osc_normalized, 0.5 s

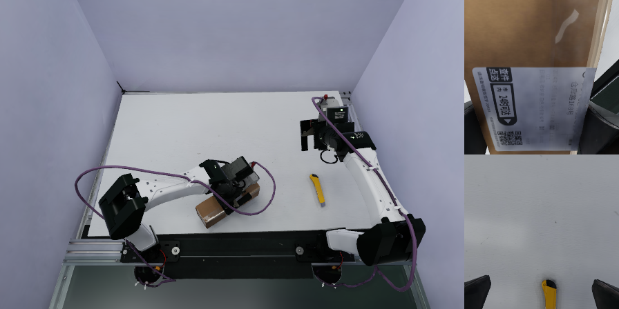R 332 -279 212, 72 1 -70, 10 -99 9, 95. L 158 39 76, 17 -25 -95, -83 -55 0, 71. Camera -173 26 952, 52 -1 -86, -1 -100 1

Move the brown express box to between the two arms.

[0.000, 0.000, 0.000, 0.000, 0.000, 0.000, -1.00, 0.333, -0.106, -0.007, -0.003, -0.007, 0.001, 0.36]
